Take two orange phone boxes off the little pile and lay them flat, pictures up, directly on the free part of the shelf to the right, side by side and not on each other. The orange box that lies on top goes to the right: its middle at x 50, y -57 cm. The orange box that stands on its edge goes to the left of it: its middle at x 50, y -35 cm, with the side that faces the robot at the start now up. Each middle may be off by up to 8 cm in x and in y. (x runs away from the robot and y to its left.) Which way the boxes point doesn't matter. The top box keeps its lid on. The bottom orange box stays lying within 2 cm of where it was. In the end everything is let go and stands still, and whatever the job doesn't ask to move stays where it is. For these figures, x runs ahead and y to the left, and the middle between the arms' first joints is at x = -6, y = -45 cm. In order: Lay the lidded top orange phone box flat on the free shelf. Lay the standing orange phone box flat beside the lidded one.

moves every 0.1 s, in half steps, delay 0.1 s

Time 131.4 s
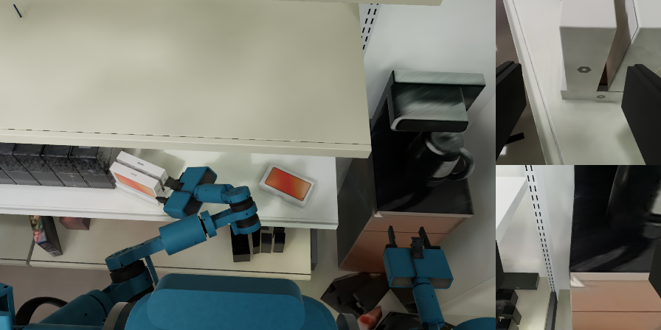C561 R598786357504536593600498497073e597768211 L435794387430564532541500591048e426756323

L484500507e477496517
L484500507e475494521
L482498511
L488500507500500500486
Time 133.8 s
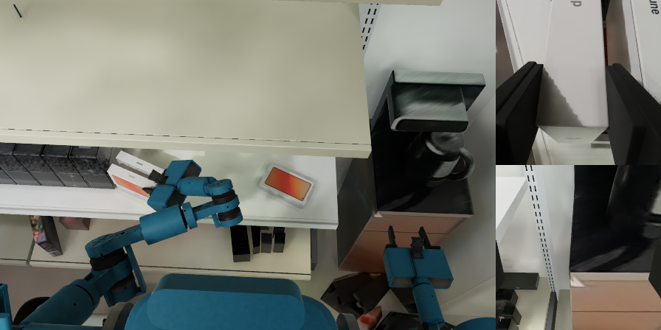C561 R598786357504536593600498497073e597768211 L426790389430563533542501591028e415755330

L524452459498526534490
L534444452494538546490
L544448466492546548490e514494501
L549452480492548550490
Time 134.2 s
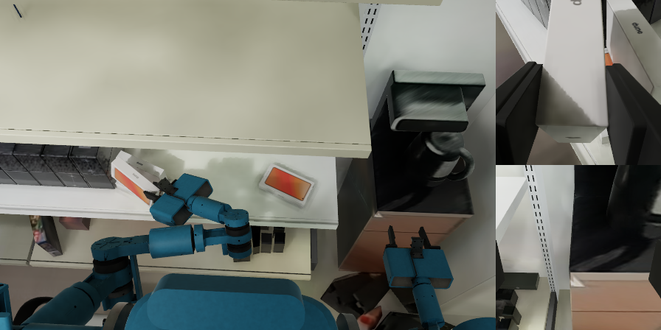C561 R598786357504536593600498497073e597768211 L431779380424544548560519578028e417755328

L554462500492550550490
L561476515490552549490
L561496529486552545490
L564514539484552543490
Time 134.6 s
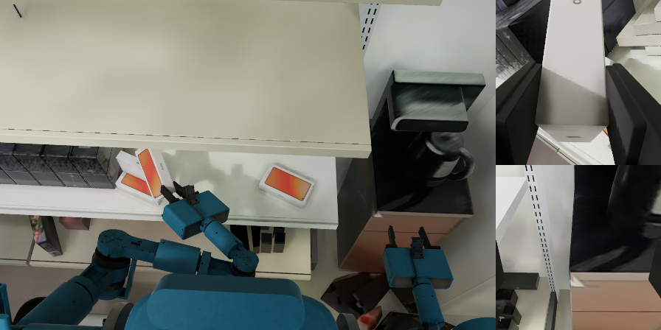C561 R598786357504536593600498497073e597768211 L444773381436522574572550548028e419752331

L562532543484552541490
L558550543482550539490e479494515
L552566534480548539490e474500509
L547578524480546539490
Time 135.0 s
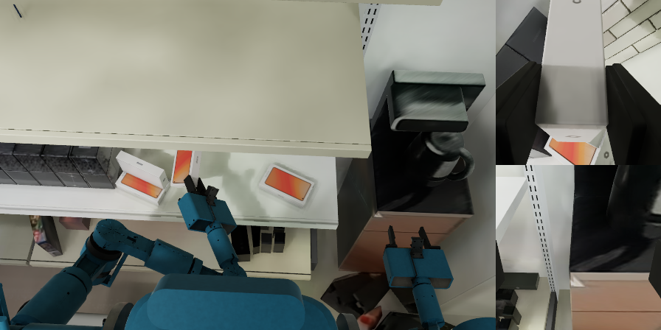C561 R598786357504536593600498497073e597768211 L459782390464518591564577510028e416749336

L539582514484542539490
L532584505484540537490
L520570499489528525490
L510554498495516514490e491516488
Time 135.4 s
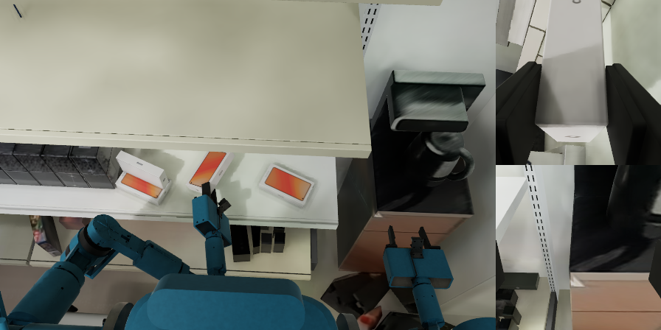C561 R598786357504536593600498497073e597768211 L467800392488525596539590482028e412749338

L506538498498508508490e495518484
L498524498
L500510500500500500527
L500502500500500500527
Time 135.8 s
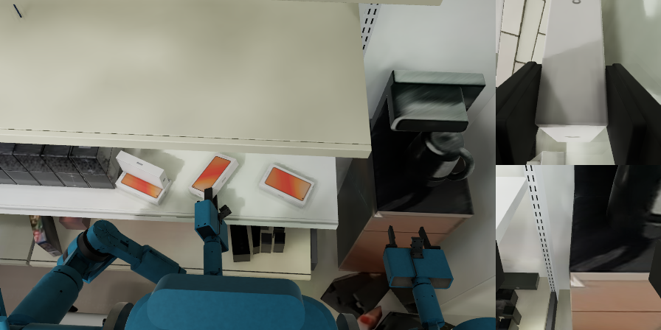C561 R598786357504536593600498497073e597768211 L468808392492525596532592478031e411751336

L500500500500500500521
L500500500500500500505
hold
hold
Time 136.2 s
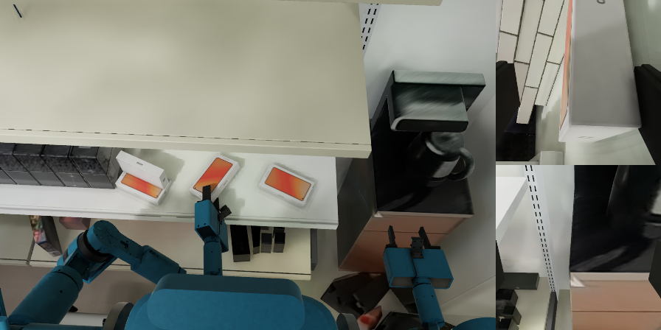C561 R598786357504536593600498497073e597768211 L468808392492525596532592478054e411751335

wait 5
L506500490
L511500481
L517500473
L520500467
L520490467
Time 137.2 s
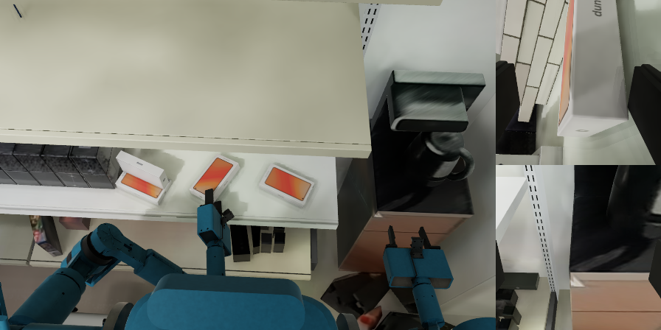C561 R598786357504536593600498497073e597768211 L470807388492525597533592479054e413752334

L519478469
L517458475
L515442477e498498502
L511456485e496502498
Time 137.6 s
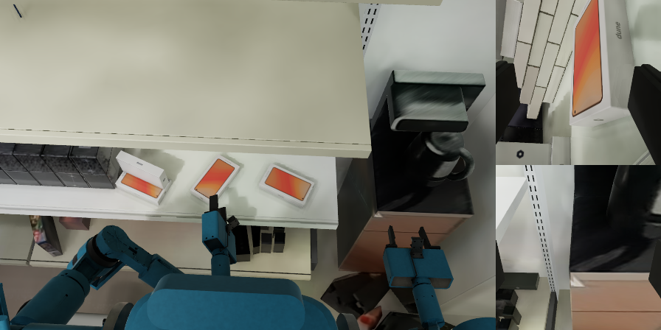C561 R598786357504536593600498497073e597768211 L474800381492525597532592479054e416752333

L506476490
L504488496
hold
hold
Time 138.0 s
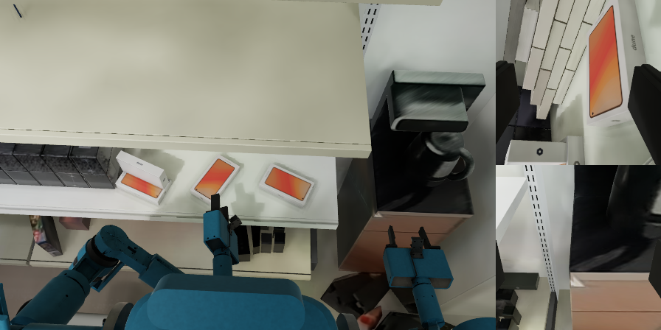C561 R598786357504536593600498497073e597768211 L475795379492525597533592479054e416752333

hold
hold
hold
hold
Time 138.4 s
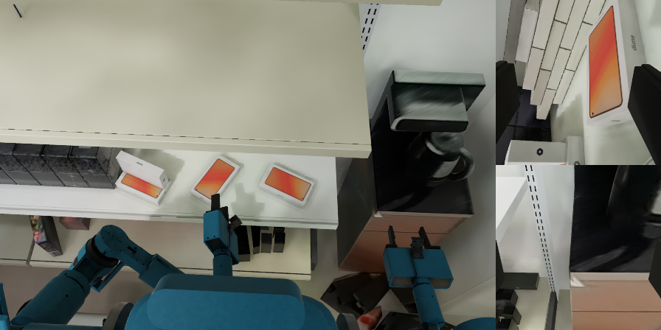C561 R598786357504536593600498497073e597768211 L475795379492525597533592479054e416752333

hold
hold
hold
hold
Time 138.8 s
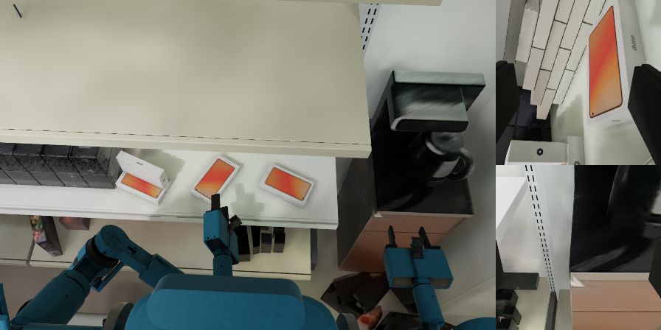C561 R598786357504536593600498497073e597768211 L475795379492525597533592479054e416752333

hold
hold
hold
hold
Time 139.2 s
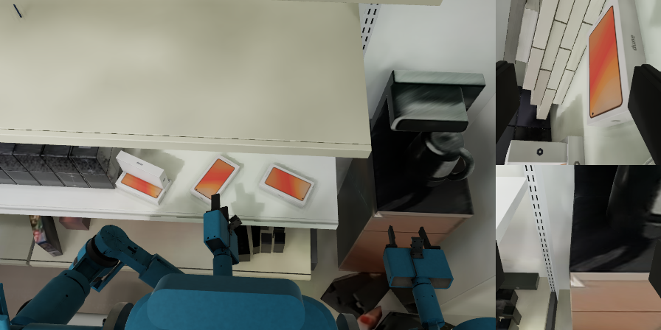C561 R598786357504536593600498497073e597768211 L475795379492525597533592479054e416752333

done
